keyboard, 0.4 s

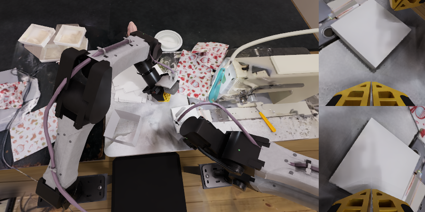R 138 521 138, -14 82 55, 67 -33 66, 0. L 54 524 246, 55 67 -49, -56 -13 -82, 0. Camera 572, 4 92 38, 100 -5 0

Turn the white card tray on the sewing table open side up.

R> d2 r2 s19 i3 e15 l3 L> d23 f10 w9 i5 e7 l6
